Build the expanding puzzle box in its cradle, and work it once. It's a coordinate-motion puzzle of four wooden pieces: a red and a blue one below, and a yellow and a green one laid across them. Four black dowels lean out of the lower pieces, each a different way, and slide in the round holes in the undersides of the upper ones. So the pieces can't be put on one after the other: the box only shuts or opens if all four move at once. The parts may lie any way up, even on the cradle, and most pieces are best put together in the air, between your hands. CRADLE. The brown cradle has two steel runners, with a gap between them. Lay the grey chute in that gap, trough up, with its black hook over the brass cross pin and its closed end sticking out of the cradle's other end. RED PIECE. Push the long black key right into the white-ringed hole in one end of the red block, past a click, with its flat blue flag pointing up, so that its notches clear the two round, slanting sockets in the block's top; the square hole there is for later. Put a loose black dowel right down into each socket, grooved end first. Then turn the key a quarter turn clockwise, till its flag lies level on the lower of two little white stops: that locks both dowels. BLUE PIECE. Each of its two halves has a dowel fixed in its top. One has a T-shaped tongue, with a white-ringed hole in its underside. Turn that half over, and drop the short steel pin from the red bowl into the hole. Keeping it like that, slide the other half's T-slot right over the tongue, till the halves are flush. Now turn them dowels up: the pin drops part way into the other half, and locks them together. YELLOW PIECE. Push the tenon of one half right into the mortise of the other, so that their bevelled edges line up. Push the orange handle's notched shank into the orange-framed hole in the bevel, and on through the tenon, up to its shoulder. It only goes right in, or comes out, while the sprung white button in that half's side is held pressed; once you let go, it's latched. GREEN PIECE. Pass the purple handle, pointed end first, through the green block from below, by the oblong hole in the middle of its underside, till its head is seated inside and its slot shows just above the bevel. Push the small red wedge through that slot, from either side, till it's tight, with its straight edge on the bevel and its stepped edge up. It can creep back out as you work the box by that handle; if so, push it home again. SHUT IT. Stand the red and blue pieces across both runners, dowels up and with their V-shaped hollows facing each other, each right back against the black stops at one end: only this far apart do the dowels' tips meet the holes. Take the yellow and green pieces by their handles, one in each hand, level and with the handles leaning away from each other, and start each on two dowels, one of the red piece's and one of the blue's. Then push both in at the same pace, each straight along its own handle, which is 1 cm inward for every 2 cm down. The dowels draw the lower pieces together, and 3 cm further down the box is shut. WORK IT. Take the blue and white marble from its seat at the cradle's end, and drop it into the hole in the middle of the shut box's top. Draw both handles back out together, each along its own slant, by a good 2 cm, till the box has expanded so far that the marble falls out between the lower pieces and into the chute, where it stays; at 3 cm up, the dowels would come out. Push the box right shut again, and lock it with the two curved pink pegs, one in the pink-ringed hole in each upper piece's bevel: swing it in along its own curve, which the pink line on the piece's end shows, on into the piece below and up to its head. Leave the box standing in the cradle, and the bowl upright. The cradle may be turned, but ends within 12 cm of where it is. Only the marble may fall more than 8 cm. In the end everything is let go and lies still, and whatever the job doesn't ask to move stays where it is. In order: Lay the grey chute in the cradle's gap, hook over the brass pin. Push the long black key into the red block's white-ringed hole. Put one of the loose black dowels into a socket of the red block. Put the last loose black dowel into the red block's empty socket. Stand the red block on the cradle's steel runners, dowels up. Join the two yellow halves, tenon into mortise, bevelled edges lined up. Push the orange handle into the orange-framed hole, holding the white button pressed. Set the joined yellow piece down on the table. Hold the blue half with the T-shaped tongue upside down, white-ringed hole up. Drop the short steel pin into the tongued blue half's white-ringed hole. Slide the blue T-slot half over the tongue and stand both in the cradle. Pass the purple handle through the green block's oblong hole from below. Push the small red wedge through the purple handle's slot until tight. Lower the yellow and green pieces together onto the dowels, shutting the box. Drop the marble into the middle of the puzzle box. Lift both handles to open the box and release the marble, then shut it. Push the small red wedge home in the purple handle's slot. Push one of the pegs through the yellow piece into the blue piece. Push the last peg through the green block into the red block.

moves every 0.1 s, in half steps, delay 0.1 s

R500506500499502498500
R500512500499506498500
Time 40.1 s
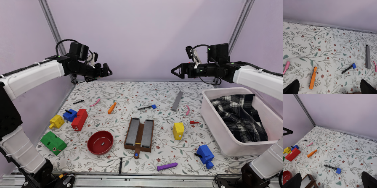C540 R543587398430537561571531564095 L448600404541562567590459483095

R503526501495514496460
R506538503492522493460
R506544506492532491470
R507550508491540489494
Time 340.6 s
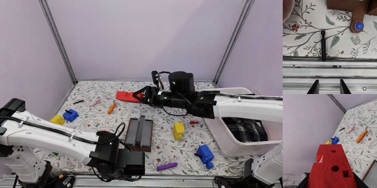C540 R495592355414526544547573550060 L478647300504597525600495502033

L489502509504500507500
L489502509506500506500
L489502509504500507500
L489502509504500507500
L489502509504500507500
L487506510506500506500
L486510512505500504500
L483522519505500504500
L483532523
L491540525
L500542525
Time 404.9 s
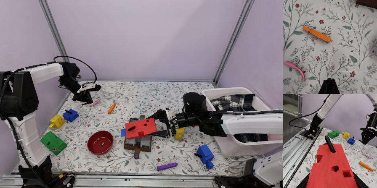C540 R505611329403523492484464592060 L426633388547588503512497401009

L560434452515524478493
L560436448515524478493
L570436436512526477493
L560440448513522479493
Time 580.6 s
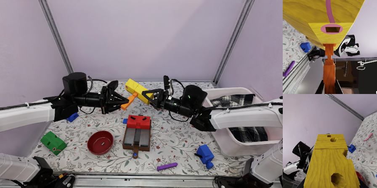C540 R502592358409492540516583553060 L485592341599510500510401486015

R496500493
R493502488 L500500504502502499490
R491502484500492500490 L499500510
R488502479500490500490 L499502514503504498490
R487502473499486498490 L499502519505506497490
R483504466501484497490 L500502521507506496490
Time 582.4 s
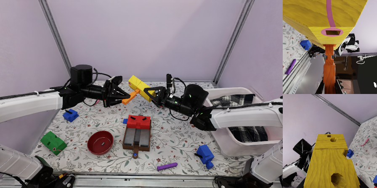C540 R504591361412491546519583552060 L486590347599512490511402486015

R458516420499460494490 L513506536505478493490
R454516413499456494490 L513508539506476490490
R454518409499454494490 L510508538506476490490
R450516402499452494490 L509504541507476492490
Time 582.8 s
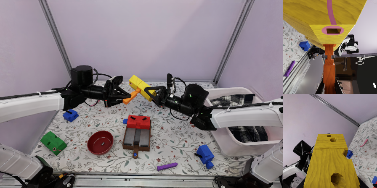C540 R505591362412491547520583552060 L487591347599510491509401486015

R449514396501450493490 L508502546509476491490
R446514391502446495490 L507500549509476492490
R500500500500500500490 L500500500500500500490
R500500500 L500500500
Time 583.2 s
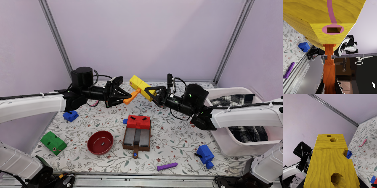C540 R505592363413492548520583551060 L487591348599508491507401485015

R496500493
R495500491
R492502486500494500490 L500500504502502499490
R489502481500492500490 L500502512
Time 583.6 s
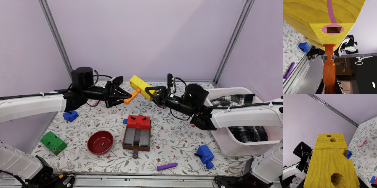C540 R505592363413492548520583551060 L488591348599508491507401485015

R485502477500490500490 L500502516504504500490
R482502471502486499490 L500502521506506499490
R478502464501482497490 L500502521508506498490
R473502456501478497490 L498502522511506499490
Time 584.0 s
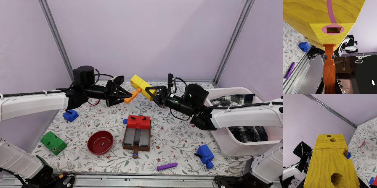C540 R506592364414492551522583551060 L488591350599508488506401485015

R470504450501474497490 L498500522511504499490
R469502449499472498490 L501498522509504504490
R468502447501472497490 L504496523507504508490
R468502447501472497490 L505496525506504510490
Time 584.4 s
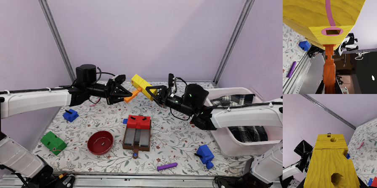C540 R506592365415492552523583550060 L488592351598508484505402483015

R466506443499470498490 L508498523504498511490
R462512441498468497490 L512502521500494512490
R461516439497468495490 L512506518500490512490
R459518438497468495490 L517510522499484507490
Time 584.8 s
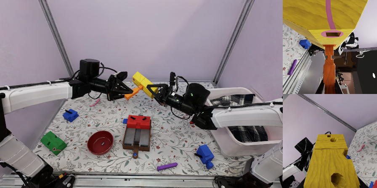C540 R508590366416489554522583551060 L488589353597512480508402483015

R459518438497466495490 L520510528501478502490
R459518438498466492490 L521512529500476500490
R455518431498464492490 L520512532503476496490
R450520423500460491490 L514514533504476495490
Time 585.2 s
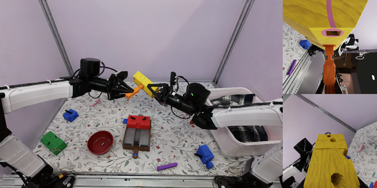C540 R508590367417489555522583551060 L489589354597513481510402485015

R446520416500456491490 L513512536505476493490
R445520409500454491490 L513510539507474492490
R442518404501450493490 L513508543509472491490
R440516401501450493490 L512506546509472491490
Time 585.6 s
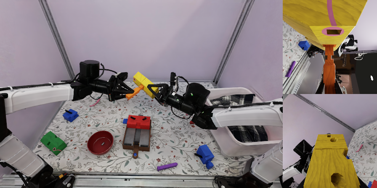C540 R508591367417491555523584550060 L490590354598510482507401486015

R437516395501446493490 L511504549509472492490
R436514389502444495490 L511502553509472492490
R432516382503440494490 L510502554510472494490
R429516377502438492490 L509502557510472494490
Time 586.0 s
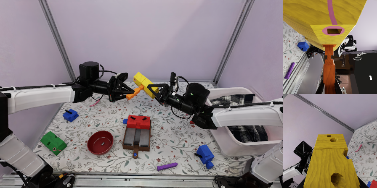C540 R509591367417491555524584549060 L490590354598508483505401486015

R427516369502434492490 L509502557509472492490
R426516367502434492490 L510502554510472494490
R500500500500500500490 L500500500500500500490
R500500500 L500500500
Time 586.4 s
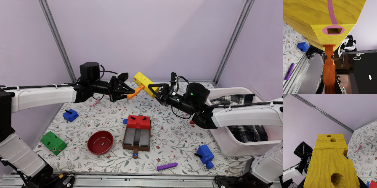C540 R509591368418491556525584549060 L490591355598507482504401486015

R494500494
R493500492
R488500484500492500490 L500500509503500501490
R485502477500490500490 L501502518506500499490
R480504472499486498490 L502502524509502500490
R475504464501482497490 L500504530511502499490
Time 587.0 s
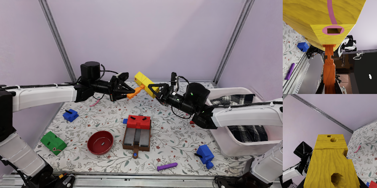C540 R509591368418491557525584549060 L491591356598507481504401485015

R468504456499476498490 L500504532513500499490
R466504452499474498490 L501502531513502507490
R465504451499472498490 L505498534512504514490
R465506449499472498490 L511496533508500518490
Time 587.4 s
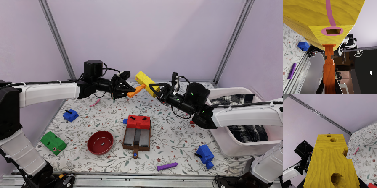C540 R510591369420491559527583548060 L491591358597507477503402483015

R460512445498470497490 L515502526502492520490
R454522439496466493490 L511512519500488516490
R451526438495464491490 L514518522499480510490
R451526438495464491490 L518518529499472503490
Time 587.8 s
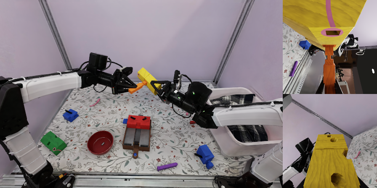C540 R512589371422487562526583549060 L492588360595513473508402482015

R448526431494462490490 L519520533500470500490
R442526420496456489490 L516520537503470496490
R437522412498452492490 L514514541506470494490
R433518405499448494490 L513508543509470492490
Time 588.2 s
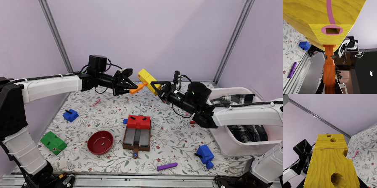C540 R512591372423490563528584547060 L493589360596511476508401485015

R428516396499444494490 L512506546509468492490
R424514389501440493490 L510504551511466491490
R423514387501440493490 L510502551512466493490
R419512380502436495490 L511500556512466493490
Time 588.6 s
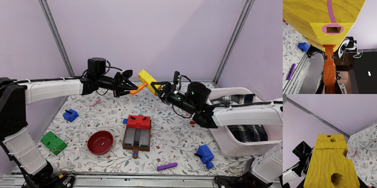C540 R513591372423491563529584547060 L493590361597509477505401486015

R417512372502432495490 L511500560512466493490
R417512372502432495490 L511500560512466493490
R417512372502432495490 L511498560511466496490
R417512372502432495490 L512498558511466496490
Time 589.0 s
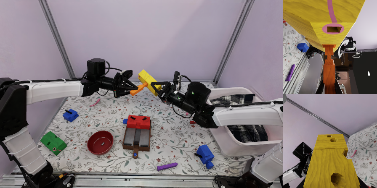C540 R513592372423492563529584546060 L493591361597507477504401486015

R417512372502432495490 L511498556511466496490
R417512372502432495490 L511498556511466496490
R417514372502432495490 L511500556511466496490
R417514372502432495490 L511498556511466496490
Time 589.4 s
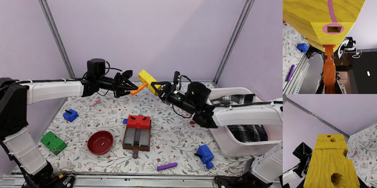C540 R513591372423492563529584546060 L494591361597507477504401486015

R416512370502432495490 L511498556512466498490
R416512370502432495490 L512498558512466498490
R417514372502432495490 L512500558512466498490
R417514372502432495490 L510500559512466498490
R417514372502432495490 L510500559512466498490
R416514370502432495490 L510498559512466498490
R500500500500500500490 L500500500500500500490
hold
R497500495 L498500501
R494500494
R490502487500492500490 L500502509504502500490
R485502481500490500490 L502504515506504499490
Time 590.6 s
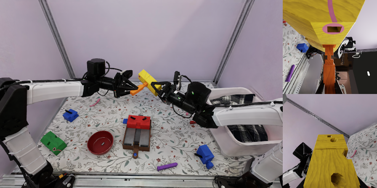C540 R513591372423492563529584546060 L494591361597507477503401486015

R481504474499486498490 L501504522510506497490
R474504466501482497490 L499506526512506498490
R467504457499476498490 L498506529514506497490
R466506455499476498490 L498504524512502498490
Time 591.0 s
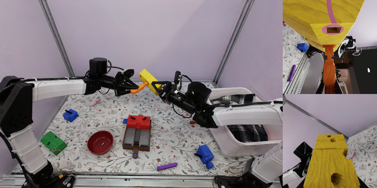C540 R514591373425491565530583546060 L494591363596506473502401484015

R463506454499474498490 L500502525511504508490
R462506453499472498490 L503498526512508516490
R462506453499472498490 L510498526507502521490
R456516446497468495490 L512506518501494522490
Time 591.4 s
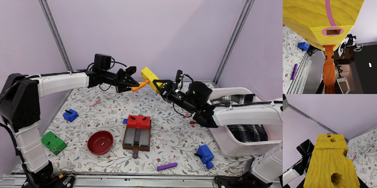C540 R516589375428488568530583547060 L495589366594509466502402480015

R446528441494464490490 L507518508498488522490
R445530439494464490490 L510522510495480512490
R445530439494464490490 L514522517494472506490
R441530432494460490490 L515524523496470500490
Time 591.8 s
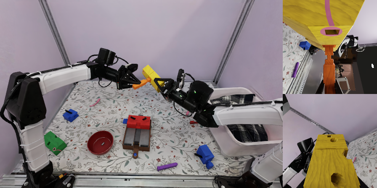C540 R517589376429488569530583546060 L496588366593513467507402481015

R437522425497456490490 L516516528501472497490
R433516416499452494490 L514508533504474495490
R427514410499448494490 L514508538508474493490
R422514402499444494490 L511506540510472494490
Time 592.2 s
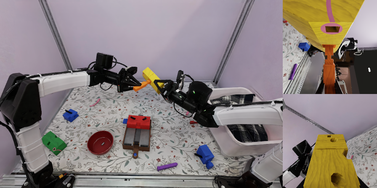C540 R517591376429491569533584544060 L497590366595510470506401486015

R418512395502440495490 L510504543510470494490
R412510387502436495490 L512500546512468493490
R409510382502434495490 L511498549511468491490
R409508382502434495490 L511498549512468493490
